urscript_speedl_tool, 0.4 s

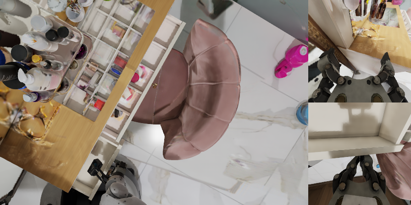R -166 1245 -418, -5 97 23, 49 -18 85, 0. L -641 1091 -462, 15 26 96, 99 1 -15, 121. Camera 1312, -1 99 -11, 100 1 0

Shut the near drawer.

speedl(in_tool([0.141, 0.001, 0.025, 0.00, 0.00, 0.00]), a=5) # right
rq_move(255) # right
speedl(in_tool([0.000, 0.000, 0.000, 0.00, 0.00, 0.00]), a=5) # left
rq_move(0) # left
